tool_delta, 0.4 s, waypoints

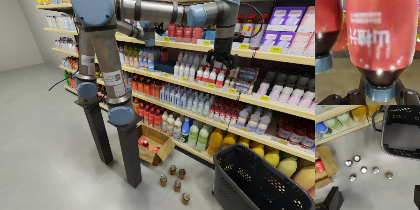R 313 245 685, 14 98 9, 56 0 -83, 88. L 117 8 1266, 66 -7 74, -75 0 67, 33. Camera 1298, 0 54 84, 100 0 0

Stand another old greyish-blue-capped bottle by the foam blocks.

R500500500501500500500 L527500498500500500467
